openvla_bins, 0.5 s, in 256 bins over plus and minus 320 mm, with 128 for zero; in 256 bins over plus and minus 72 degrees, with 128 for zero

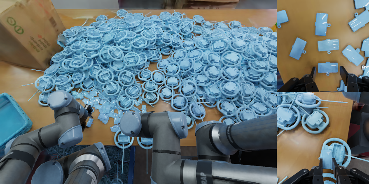R 120 196 660, 47 32 82, 26 84 -47, 23. L -280 167 746, 1 45 89, 27 -86 44, 57. Camera 762, 0 -46 -89

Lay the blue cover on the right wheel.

126 131 127 132 155 128 0 128 128 128 128 128 128 167
